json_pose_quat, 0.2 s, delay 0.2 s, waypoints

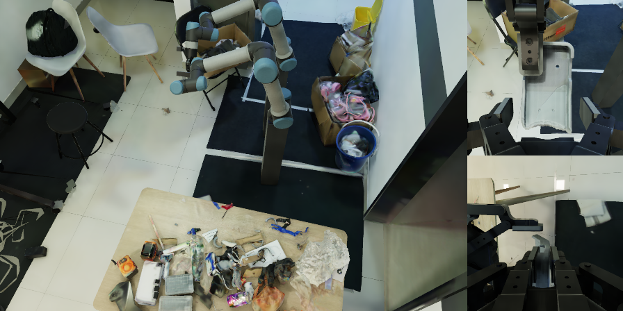R 575 193 336, 6 64 -77, -8 -76 -64, 12. L 566 240 304, -9 -76 -64, -99 10 1, 68. Camera 169 1807 1887, 5 -55 -83, -100 -8 0
{"right": {"position": [0.575, 0.193, 0.336], "rotation": [0.340, -0.939, 0.050, -0.016], "gripper": 0.012}, "left": {"position": [0.566, 0.240, 0.304], "rotation": [0.317, 0.608, -0.672, 0.281], "gripper": 0.068}}

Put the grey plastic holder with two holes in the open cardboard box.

{"right": {"position": [0.574, 0.176, 0.358], "rotation": [0.344, -0.938, 0.047, -0.017], "gripper": 0.000}, "left": {"position": [0.569, 0.263, 0.332], "rotation": [0.311, 0.612, -0.671, 0.280], "gripper": 0.064}}
